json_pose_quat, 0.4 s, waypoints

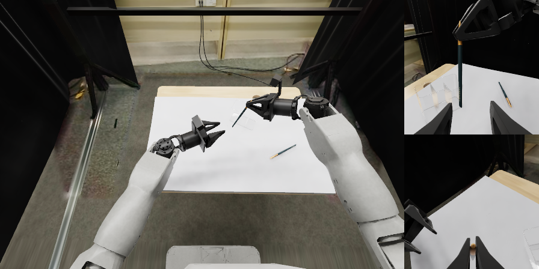R 618 -111 252, 39 85 -35, 78 -50 -36, 6. L 549 -4 200, 42 -91 -2, -91 -42 0, 38. Camera 160 62 819, 51 0 -86, 0 -100 0
{"right": {"position": [0.618, -0.111, 0.252], "rotation": [0.398, -0.765, -0.300, -0.409], "gripper": 0.006}, "left": {"position": [0.549, -0.004, 0.200], "rotation": [0.375, 0.602, -0.385, 0.590], "gripper": 0.038}}

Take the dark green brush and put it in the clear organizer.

{"right": {"position": [0.667, -0.138, 0.270], "rotation": [0.235, -0.786, -0.399, -0.410], "gripper": 0.000}, "left": {"position": [0.534, 0.026, 0.201], "rotation": [0.376, 0.602, -0.384, 0.590], "gripper": 0.045}}
